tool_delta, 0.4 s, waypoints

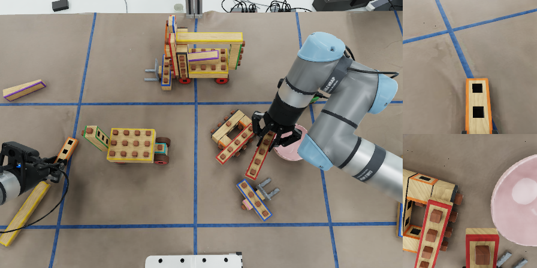R 183 702 229, -19 91 -37, 89 0 -45, 31. L -439 785 201, 20 82 54, 94 0 -35, 31. Camera 805, 0 94 35, 100 0 0

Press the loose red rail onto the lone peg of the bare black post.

R522371506514500532469 L500500500500500500469
